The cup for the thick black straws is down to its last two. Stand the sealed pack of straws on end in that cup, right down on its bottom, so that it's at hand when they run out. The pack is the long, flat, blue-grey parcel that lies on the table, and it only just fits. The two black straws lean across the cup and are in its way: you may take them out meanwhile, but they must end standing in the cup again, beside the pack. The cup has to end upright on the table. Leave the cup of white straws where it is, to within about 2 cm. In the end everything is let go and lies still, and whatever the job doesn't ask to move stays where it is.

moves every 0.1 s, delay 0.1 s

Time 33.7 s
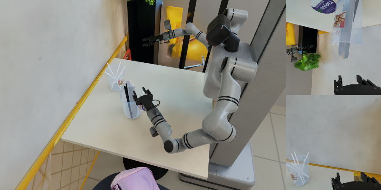C545 R499686573404530499500501600064e615672539 L494668431456494590410508456047e564633348

hold
hold
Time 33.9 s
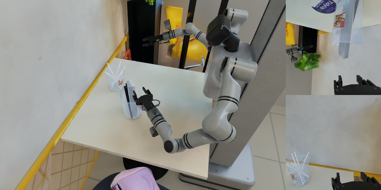C545 R499686573404530499500501600064e615672539 L494668431456495590410508456047e564633348

hold
hold
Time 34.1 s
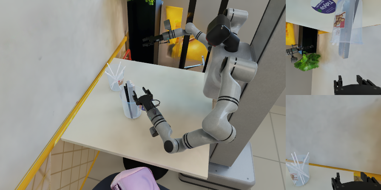C545 R499686573404530499500501600064e615672539 L494668431456495590410508456047e564633348

done
